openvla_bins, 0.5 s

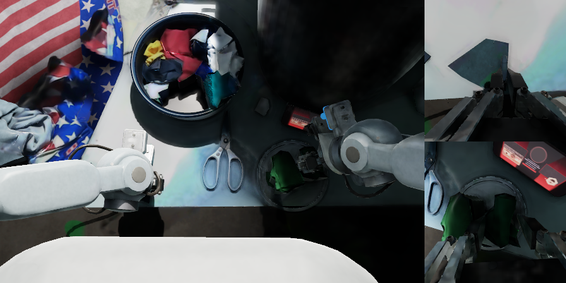R 212 43 1138, -15 11 98, 94 -28 18, 49. L -143 101 1181, 1 15 99, 100 6 -2, 8. Camera 1174, 0 -29 -96

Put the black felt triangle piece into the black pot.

135 127 90 128 128 128 125 127 113 77 128 127 128 0
